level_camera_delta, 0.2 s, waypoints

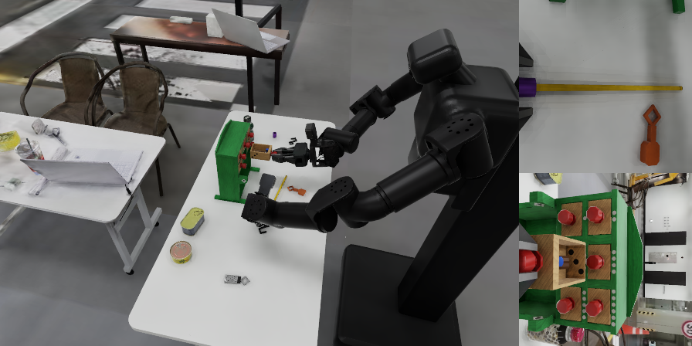R 66 851 996, -95 22 21, 21 -1 98, 20. L 33 1023 846, 21 81 54, 93 0 -36, 37. Camera 1042, 0 69 73, 100 0 0

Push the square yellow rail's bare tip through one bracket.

R490516502500500500480 L500501499500500501501
